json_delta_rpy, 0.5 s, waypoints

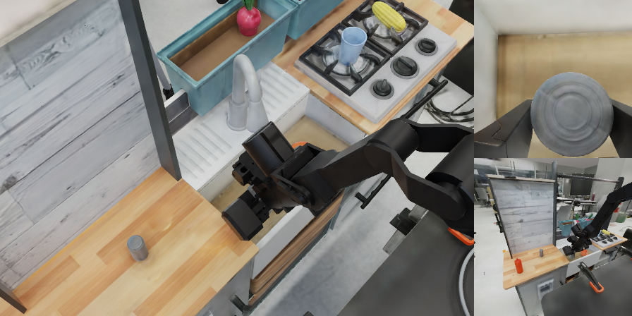R 497 4 124, 46 -2 -89, 1 -100 3, 40. Camera 223 315 966, 37 -34 -86, -68 -73 0

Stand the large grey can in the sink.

{"arm": {"position": {"x": 8.4, "y": 1.5, "z": -45.2}, "rotation": {"roll": 0.0, "pitch": -0.2, "yaw": 0.3}, "grip": 0.00}}
